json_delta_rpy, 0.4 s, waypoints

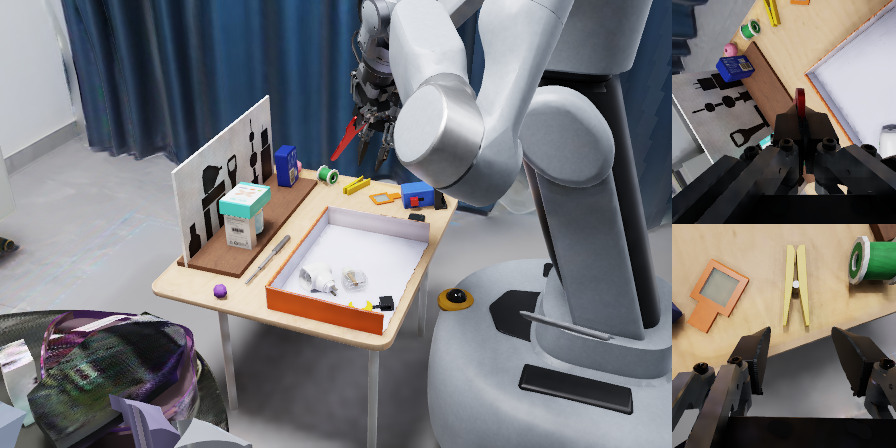R 408 -277 43, 16 43 -89, 94 -35 0, 49. L 337 3 260, 38 -39 -84, -67 52 -54, 4. Camera -54 1102 756, 32 -80 -51, -93 -36 -1

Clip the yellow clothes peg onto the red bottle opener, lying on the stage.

{"right": {"position": {"x": 3.7, "y": 15.2, "z": -30.4}, "rotation": {"roll": 0.3, "pitch": 0.2, "yaw": 0.4}, "grip": 0.49}, "left": {"position": {"x": -0.1, "y": -0.2, "z": 0.1}, "rotation": {"roll": -0.1, "pitch": -0.1, "yaw": 0.0}, "grip": 0.00}}
